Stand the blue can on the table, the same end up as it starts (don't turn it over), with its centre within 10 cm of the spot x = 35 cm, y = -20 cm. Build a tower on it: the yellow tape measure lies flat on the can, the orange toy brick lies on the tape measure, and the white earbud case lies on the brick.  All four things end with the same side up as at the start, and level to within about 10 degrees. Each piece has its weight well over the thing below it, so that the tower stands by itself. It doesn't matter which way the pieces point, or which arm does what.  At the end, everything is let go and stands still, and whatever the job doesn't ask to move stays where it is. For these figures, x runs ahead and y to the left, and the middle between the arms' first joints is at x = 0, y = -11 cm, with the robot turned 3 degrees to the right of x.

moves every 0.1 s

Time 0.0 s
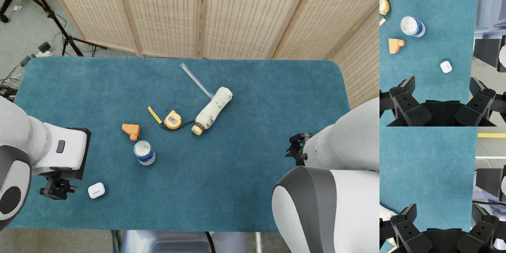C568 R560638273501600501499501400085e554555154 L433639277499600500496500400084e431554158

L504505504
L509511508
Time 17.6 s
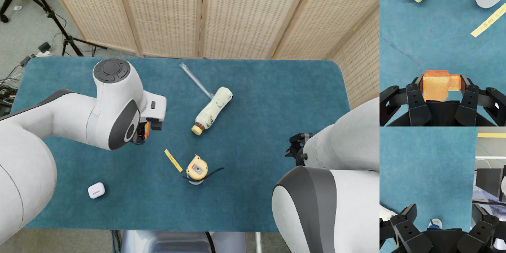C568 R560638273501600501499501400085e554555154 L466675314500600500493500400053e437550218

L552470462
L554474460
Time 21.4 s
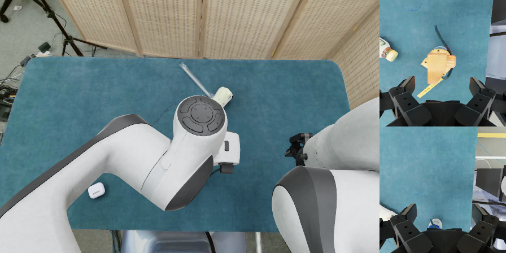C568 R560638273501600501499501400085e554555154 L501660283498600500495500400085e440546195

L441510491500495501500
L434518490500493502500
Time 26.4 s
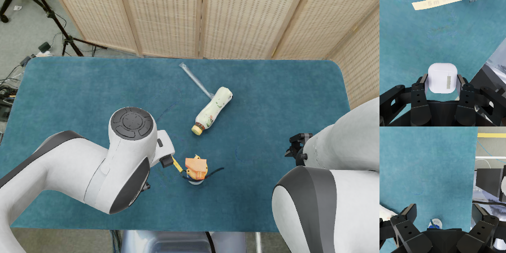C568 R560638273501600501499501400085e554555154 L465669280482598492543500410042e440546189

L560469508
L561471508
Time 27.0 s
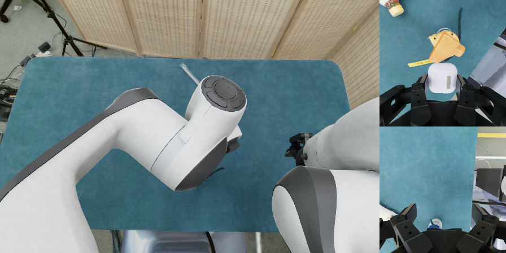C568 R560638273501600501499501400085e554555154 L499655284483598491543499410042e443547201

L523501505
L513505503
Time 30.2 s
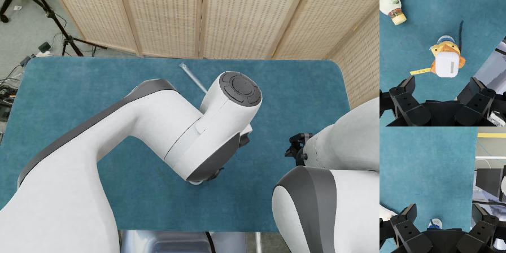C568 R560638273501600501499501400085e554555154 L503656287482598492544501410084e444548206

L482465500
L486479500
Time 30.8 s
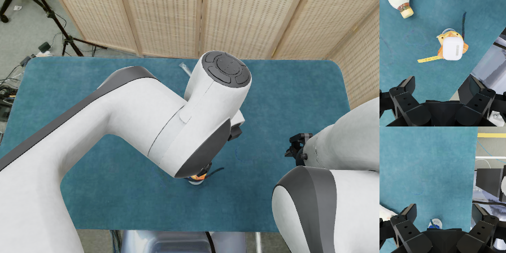C568 R560638273501600501499501400085e554555154 L497646288482598492544500410084e442547199

L500499499
hold
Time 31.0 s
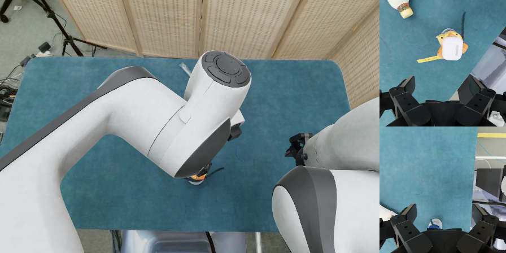C568 R560638273501600501499501400085e554555154 L497646288482598491544500410084e442547199

hold
hold
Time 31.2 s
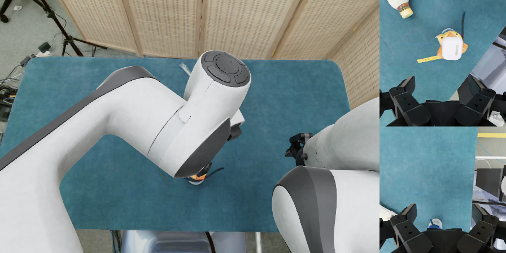C568 R560638273501600501499501400085e554555154 L497646288482598491544500410084e442547199

hold
hold
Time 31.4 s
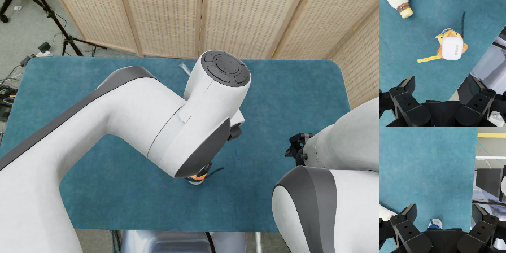C568 R560638273501600501499501400085e554555154 L497646288483598491544500410084e442547199

hold
hold
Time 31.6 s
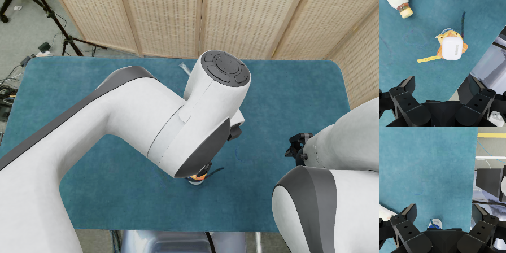C568 R560638273501600501499501400085e554555154 L497646288483598491544500410084e442547199

hold
hold
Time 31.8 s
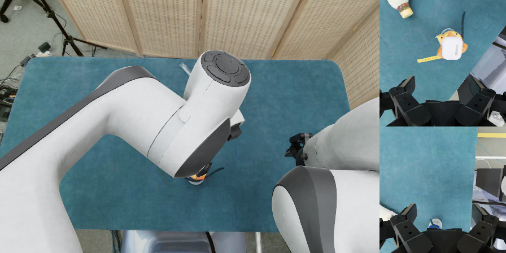C568 R560638273501600501499501400085e554555154 L497645288483598491544500410084e442547199

hold
hold
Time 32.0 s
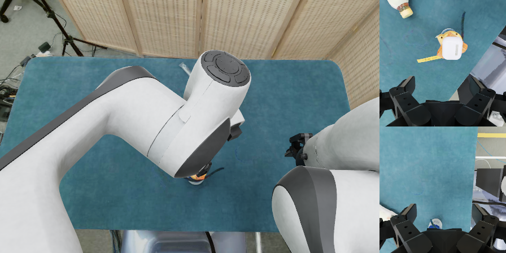C568 R560638273501600501499501400085e554555154 L497645288483598491544500410084e442547199

done
